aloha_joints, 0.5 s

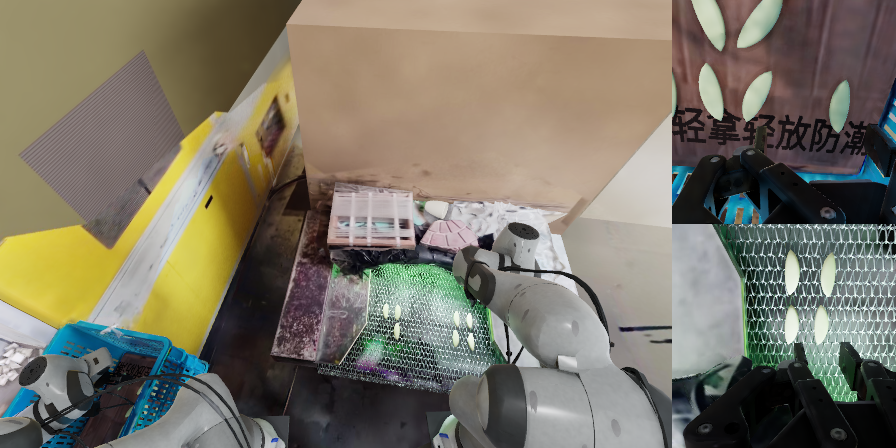R joints -36 -23 24 -157 11 130 -10, 345 -389 168, -8 2 -100, 19 98 0, 32. L joints -57 -45 134 -129 52 153 44, 195 786 -33, 15 -2 -99, 8 100 -1, 77. Camera -77 33 1129, 62 1 -79, -2 -100 -3
[-0.988, -0.783, 2.347, -2.246, 0.913, 2.662, 0.762, 0.88, -0.633, -0.398, 0.418, -2.738, 0.198, 2.268, -0.179, 0.36]

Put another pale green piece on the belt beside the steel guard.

[-1.083, -0.889, 2.452, -2.163, 1.001, 2.706, 0.709, 0.89, -0.633, -0.398, 0.418, -2.738, 0.198, 2.268, -0.179, 0.36]
